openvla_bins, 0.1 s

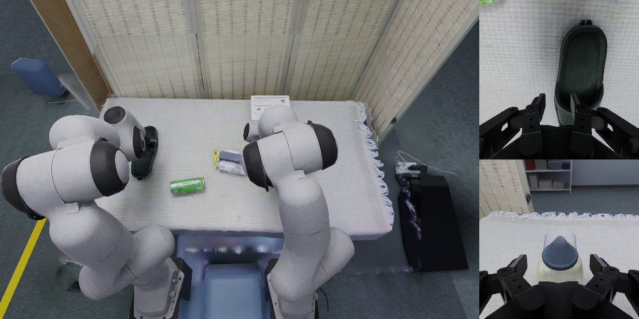R 315 -63 1214, 88 14 45, 10 88 -47, 85. L -400 -52 1184, -1 27 96, -100 2 -2, 36. Camera 1131, 1 -50 -87

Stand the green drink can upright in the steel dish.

113 126 118 127 122 130 254 128 128 128 128 128 128 107
